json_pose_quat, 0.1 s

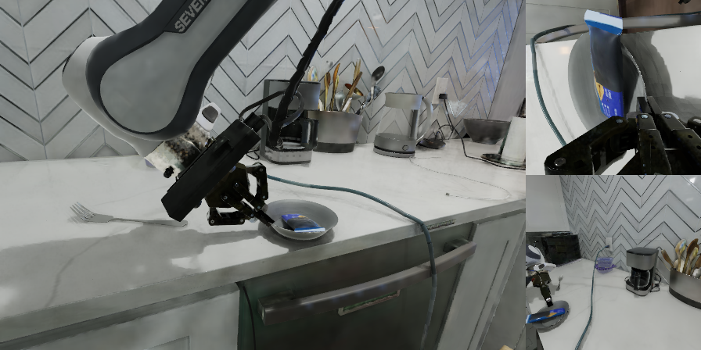R 419 74 26, -18 -71 -68, 17 66 -73, 4. Camera 50 328 251, 79 -52 -31, -53 -84 6
{"arm": {"position": [0.419, 0.074, 0.026], "rotation": [0.049, -0.113, -0.910, 0.396], "gripper": 0.004}}

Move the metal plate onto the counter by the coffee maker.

{"arm": {"position": [0.419, 0.072, 0.034], "rotation": [0.049, -0.113, -0.909, 0.397], "gripper": 0.000}}
